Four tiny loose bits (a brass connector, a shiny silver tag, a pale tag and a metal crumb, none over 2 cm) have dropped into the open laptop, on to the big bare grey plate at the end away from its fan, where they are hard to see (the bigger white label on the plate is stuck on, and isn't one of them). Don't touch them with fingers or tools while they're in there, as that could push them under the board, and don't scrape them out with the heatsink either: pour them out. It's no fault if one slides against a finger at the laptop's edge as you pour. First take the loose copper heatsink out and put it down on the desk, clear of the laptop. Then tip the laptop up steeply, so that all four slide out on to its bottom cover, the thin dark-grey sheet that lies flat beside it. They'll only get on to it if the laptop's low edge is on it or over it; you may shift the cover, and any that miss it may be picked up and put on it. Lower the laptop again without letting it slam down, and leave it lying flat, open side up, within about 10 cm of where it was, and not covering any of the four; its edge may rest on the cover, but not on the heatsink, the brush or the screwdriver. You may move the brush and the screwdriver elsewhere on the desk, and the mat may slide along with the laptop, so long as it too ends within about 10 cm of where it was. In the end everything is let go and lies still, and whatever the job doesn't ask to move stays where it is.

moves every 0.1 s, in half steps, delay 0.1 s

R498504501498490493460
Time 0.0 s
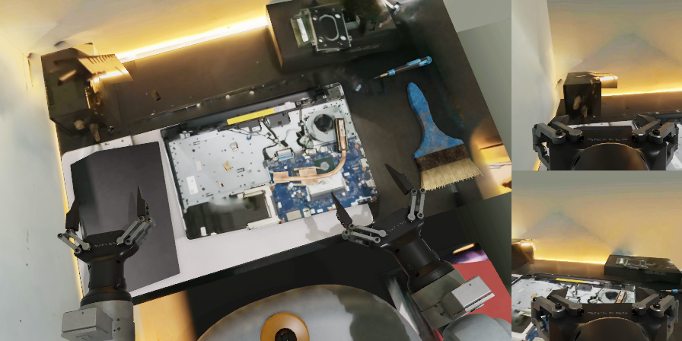C576 R535656286454525585588500548102e609638141 L433660282480526594598502520102e471656124

R495508503495480488460
R495506511494468480460e588494579
R495508513494460474460e606488608
R496510516493456470469
R496510518492456471481
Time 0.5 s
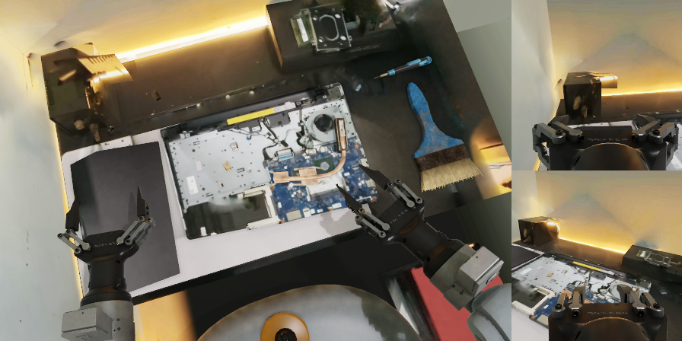C576 R532660285437542565568491572037e625635159 L433660282480526594598502520102e471656124

R497508520492456471494
R499512520492456471500
R497512520492456471500e564436653
R498516518490456471500e550426654
R498518518493454470500
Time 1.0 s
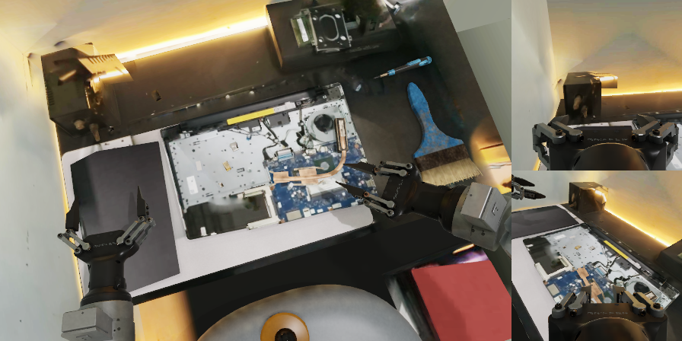C576 R530664286429563531530487594032e641625193 L433660282480526594598502520102e471656124

R497516520492456471500
R497518522492456471500
R494518523492456471500
R492524523492456473500
R491528522492456473500
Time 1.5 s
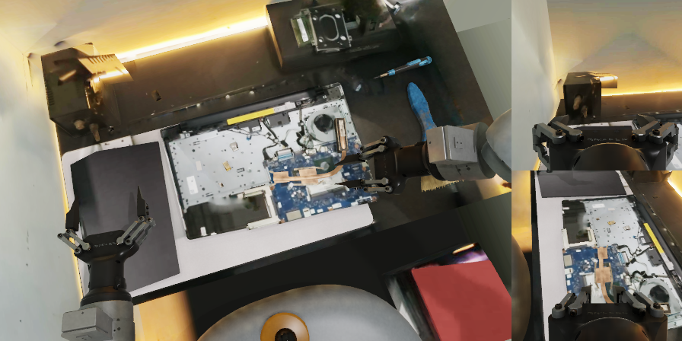C576 R530672287442581497486493599032e637616223 L433660282480526594598502520102e471656124

R494532517493468480500e449480584
R492530515495480486500e468476558
R502520509498490491500
R499506504
hold
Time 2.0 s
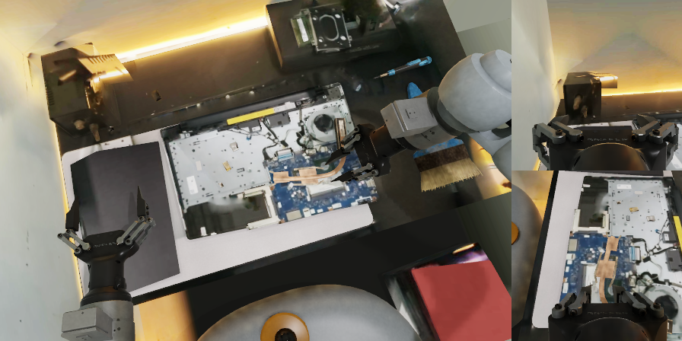C576 R529677290453587485469500595032e628614237 L433660282480526594598502520102e471656124

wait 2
R503506503500496500500
R505510503500492500500
R505514505500492500500
R503514503e504480511
R502514500e508476510
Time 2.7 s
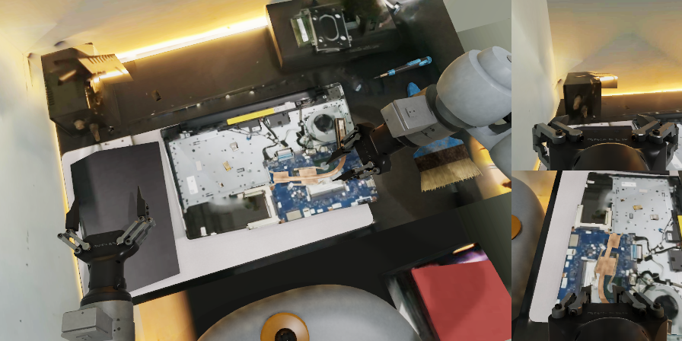C576 R530680290453587483464500593032e628613238 L433660282480526594598502520102e471656124

R505512503
R501508502
R500506502
R498506501
R498508500e504484507
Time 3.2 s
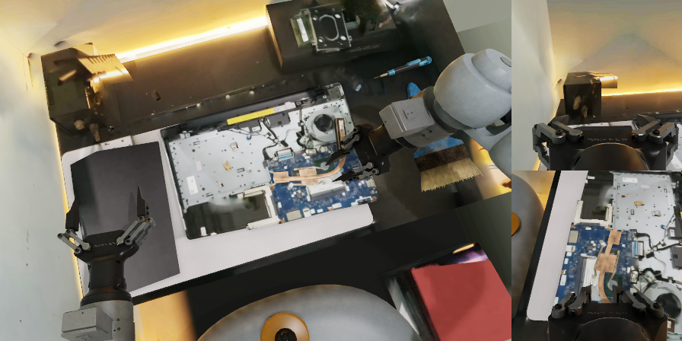C576 R530682290454587483464500593032e628611239 L433660282480526594598502520102e471656124

R498510500e504480507
R500500500
hold
hold
hold
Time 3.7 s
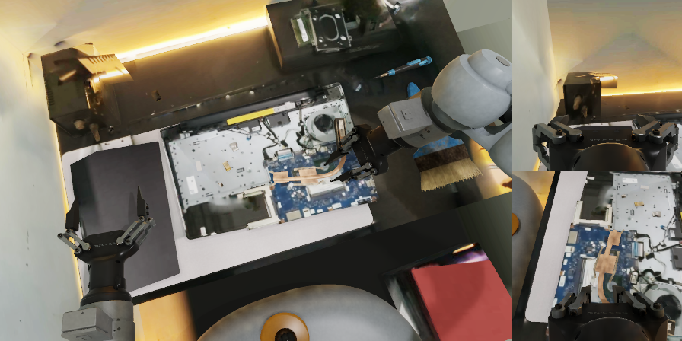C576 R530682290454587482464500593032e629608241 L433660282480526594598502520102e471656124

R500500500500500500469
R500498500500500502469
R500498500500500502480
R500500500500500500493
R500500500500500500493
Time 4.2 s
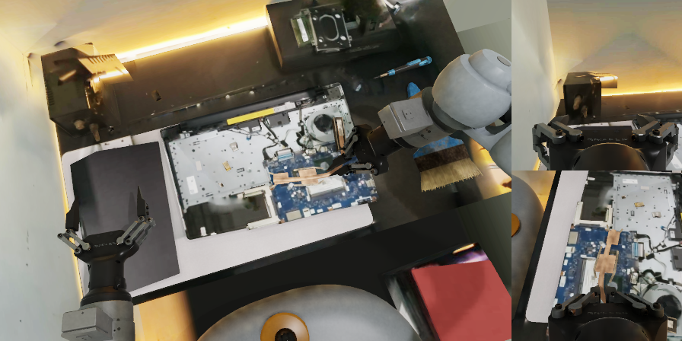C576 R530682290453587482464500593008e628608241 L433660282480526594598502520102e471656124

R500500500500500500493
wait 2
R492476508
R484452515500502500493
R448444547502512500493
R417450571501518502493
R400472583501520502493
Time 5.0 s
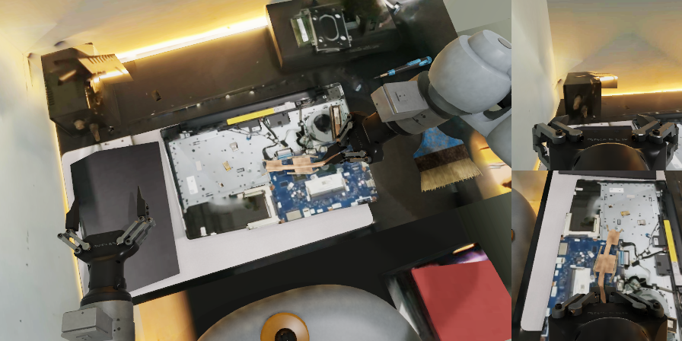C576 R521674297453587485471500596008e622608246 L433660282480526594598502520102e471656124

R402490590502522500493e412498559
R400500589500522500493e406494556
R404502590500522500493
R402502590502524500493
R402504590500524500493
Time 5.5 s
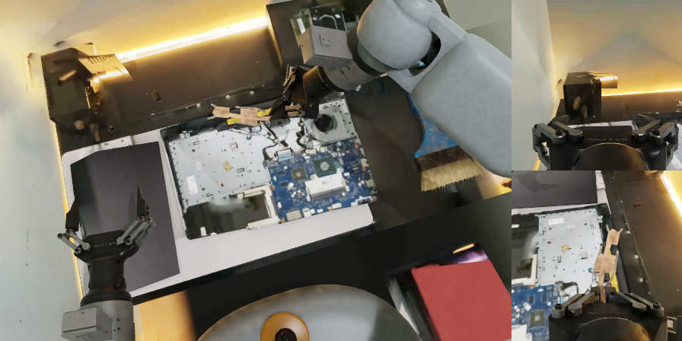C576 R496673320451587496491499600008e597608258 L433660282480526594598502520102e471656124

R403516586500522500493
R409530587500520500493
R441540558498514500493
R472542532500508500493
R494536517
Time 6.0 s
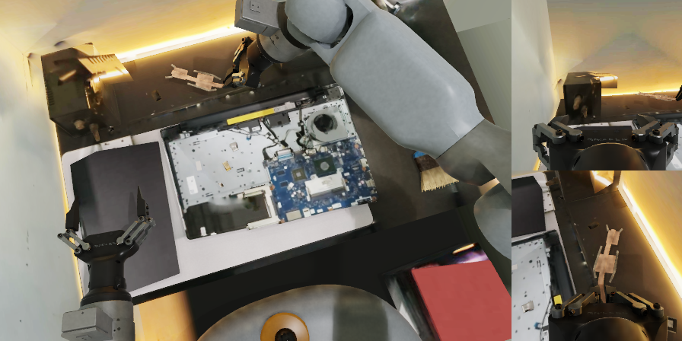C576 R477679335450587502504499600008e573608263 L433660282480526594598502520102e471656124

R499528504
R500518500
R500514500
R500508500500500500523
R500504500500500500523
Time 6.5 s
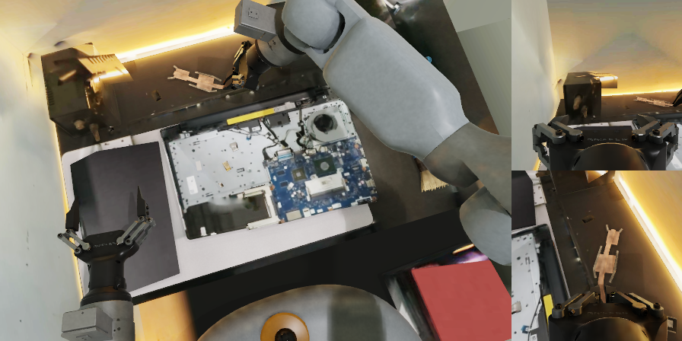C576 R477685337450587503505499600011e569608263 L433660282480526594598502520102e471656124

R500504500500500500519
R500504500500500500506
hold
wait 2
R498486500
R500468500500498498500
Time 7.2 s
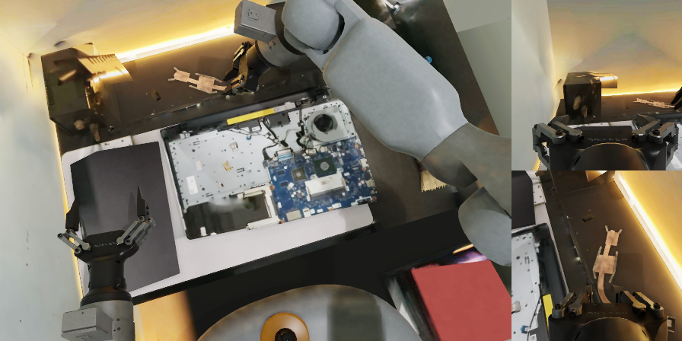C576 R477685336450587503505499600029e570608263 L433660282480526594598502520102e471656124

R497446485499492494500
R494434472500488492500
R486452447503484488523
R486476431504480484523
R484500420502478484516
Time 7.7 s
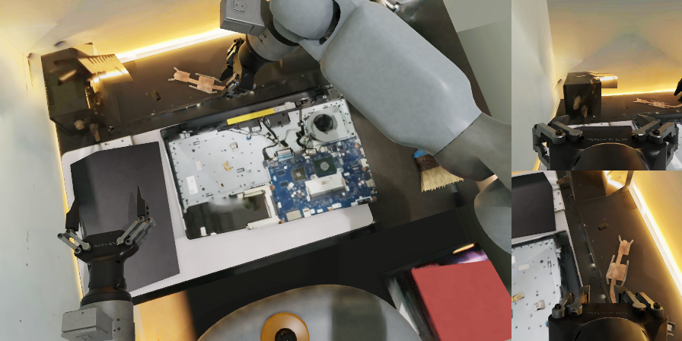C576 R476675326459591498494500600048e572604265 L433660282480526594598502520102e471656124

R485510426502478484505
R492522455501486488500
R494526480501492494500
R501518496e498494501
R502510499e501492502
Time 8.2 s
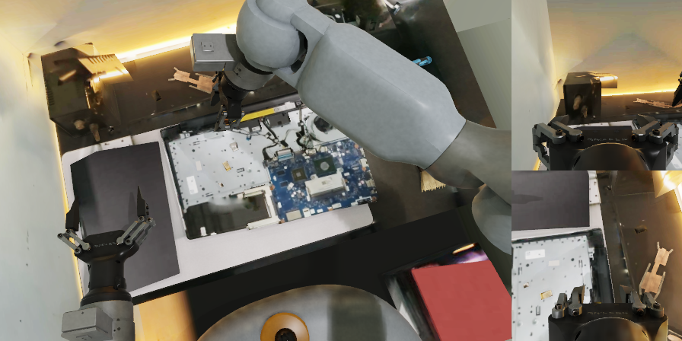C576 R473679316466594495484499599052e571604265 L433660282480526594598502520102e471656124

R503500503
R503496505
R503498503
R501498502
hold
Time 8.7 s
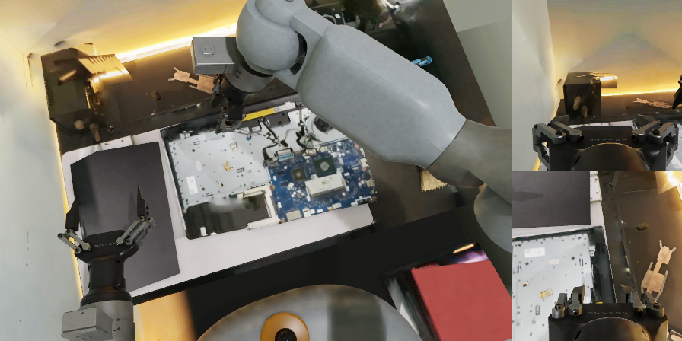C576 R474680316467594495483499599052e571603265 L433660282480526594598502520102e471656124

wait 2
R500504502
R501510502
R502514500
R500516498
R499516498
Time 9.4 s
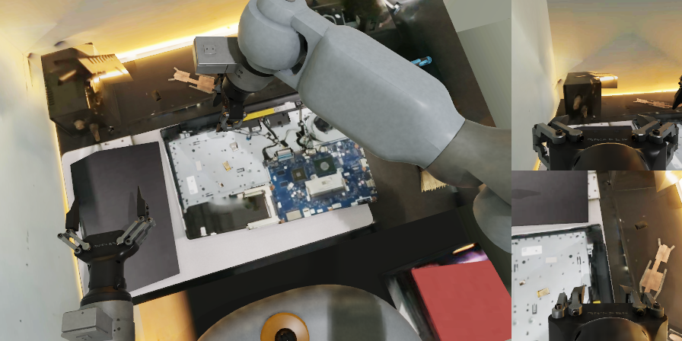C576 R474681317467594495484499599052e571604265 L433660282480526594598502520102e471656124

R499514498
R501512496
R501512496
R501510496
R500510498e501492502
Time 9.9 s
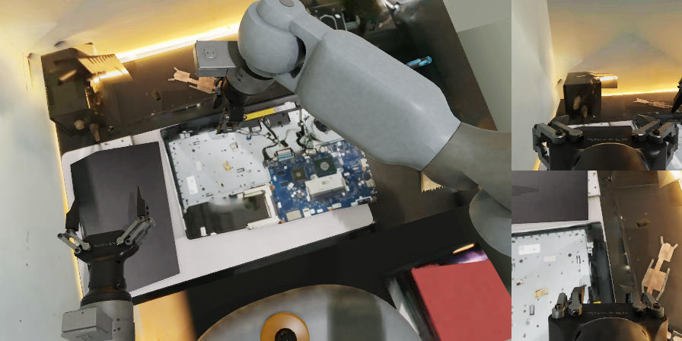C576 R474683317467594495484499599052e570604265 L433660282480526594598502520102e471656124

R499510498e501492504
R503510503
R500500500
hold
hold
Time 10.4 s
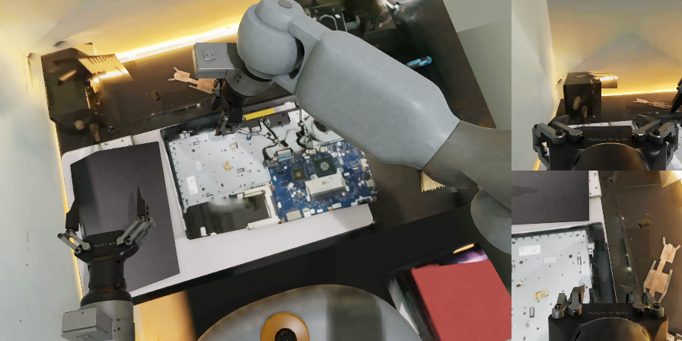C576 R473684317466594495484499599053e570603265 L433660282480526594598502520102e471656124

hold
hold
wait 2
R500500500500500502460
R500500500500500502460
R500500500500500500460
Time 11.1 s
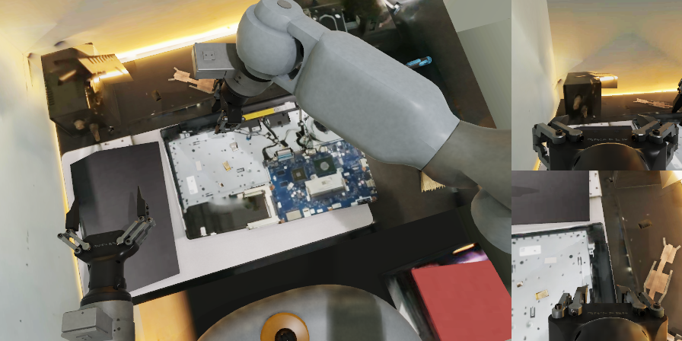C576 R473684317466594495483499599039e570603265 L433660282480526594598502520102e471656124

R501502496498500500467
R501494496497500503467
R501488496497500505467
R499474496495500511490
R493462496494500515490
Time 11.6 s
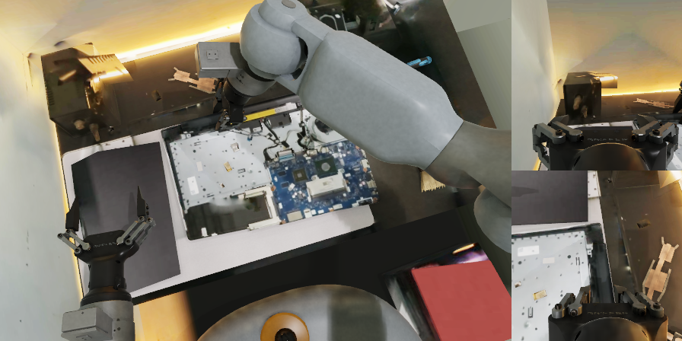C576 R474683317464593495484499599035e571604265 L433660282480526594598502520102e471656124

R479468493495500511490
R465478490498500508490
R462482489499498506490
R465482490499498506490e486488505
R476482496
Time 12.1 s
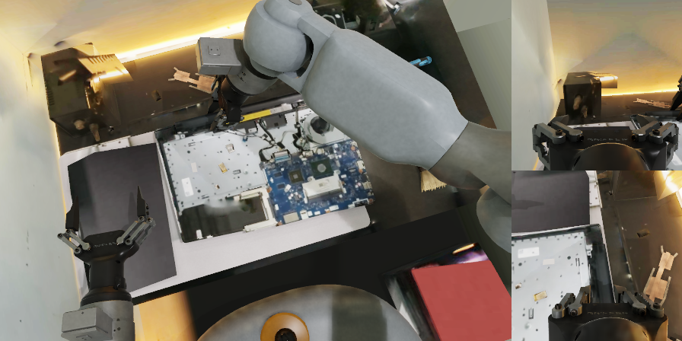C576 R470681315460591493484501599035e572604265 L433660282480526594598502520102e471656124

R486482499
R487482501
R487482501
R487480501
R487480501
R487482501
R487482501
R476480496
R465480494
R447480489
R436480485
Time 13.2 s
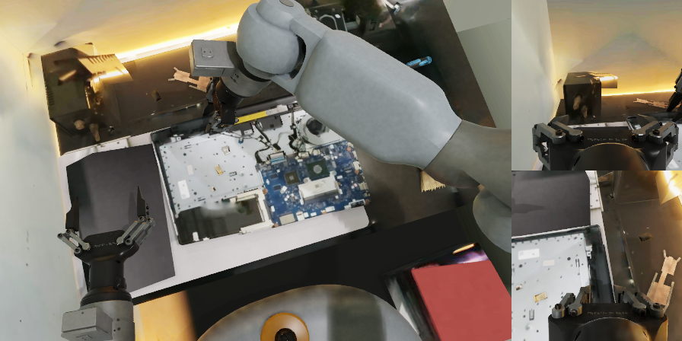C576 R467681314461592493484501599034e569603265 L433660282480526594598502520102e471656124

R444482487501500504490
R457484492501500502490
R474484498
R483482502
R487480503
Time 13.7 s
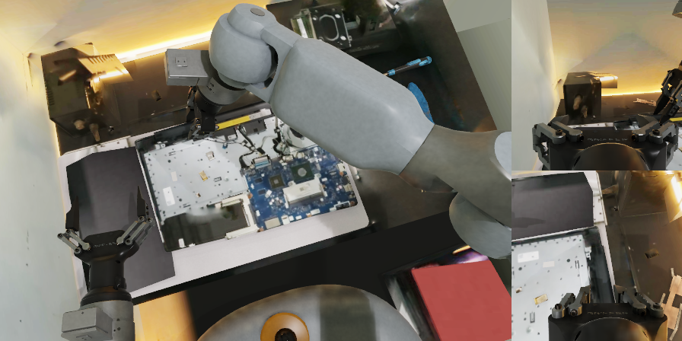C576 R461682312461592493484501599035e564603265 L433660282480526594598502520102e471656124

R487480503
R487480503
R487480503
R487480503
R487482503
R490488500
R492494498
R494496499e499490504
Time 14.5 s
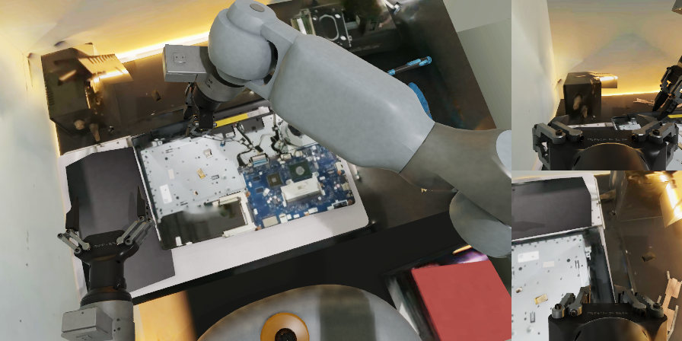C576 R460680312460591494484500599035e564603265 L433660282480526594598502520102e471656124

R494496499
hold
hold
hold
R501504502500500498490
R501508502501500496490
